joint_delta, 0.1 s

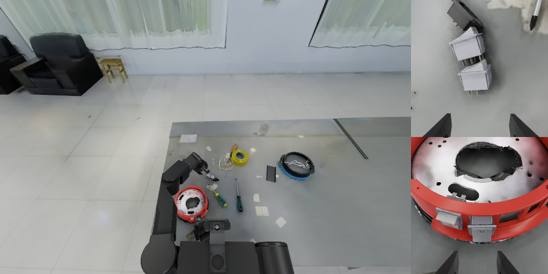R joints -6 4 79 -114 20 -51 73, 233 92 77, 70 34 -63, 43 -90 -1, 31. L joints 77 -6 -97 33 -26 -56 41, 601 70 61, 1 -36 -93, -71 65 -27, 47. Camera -91 21 1158, 69 3 -72, 2 -100 -2

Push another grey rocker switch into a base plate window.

R509507496482507516505501 L500500500500499500500501
